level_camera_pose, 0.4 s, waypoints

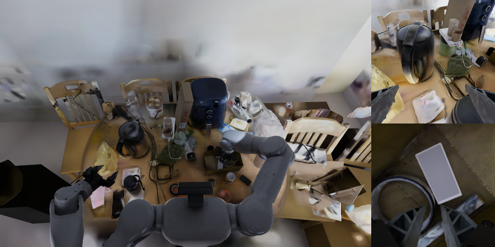R 215 1278 569, 0 100 0, -82 0 57, 18. L -388 994 395, 31 57 76, 93 -3 -36, 83. Camera 1300, -2 83 55, 100 2 0
R554819392500600500418500557018 L403749349531557576593497464083

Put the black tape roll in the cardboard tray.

R554803392500600500418500557019
